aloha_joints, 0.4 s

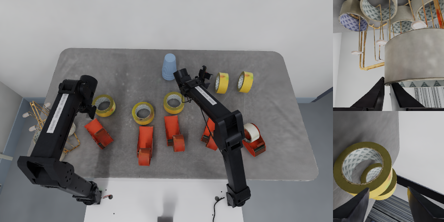R joints 25 133 110 -39 65 -45, 534 -222 135, 56 -73 -38, 44 -13 89, 44. L joints -4 96 92 -88 -50 90, 300 417 233, 1 77 -64, -100 6 6, 6. Camera 0 1 907, 42 -1 -91, 1 -100 1
[-0.063, 1.668, 1.600, -1.537, -0.873, 1.564, 0.07, 0.440, 2.313, 1.927, -0.684, 1.136, -0.779, 0.51]

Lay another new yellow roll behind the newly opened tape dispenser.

[-0.040, 1.658, 1.592, -1.535, -0.907, 1.582, 0.00, 0.406, 2.517, 2.212, -0.868, 1.200, -0.805, 0.51]
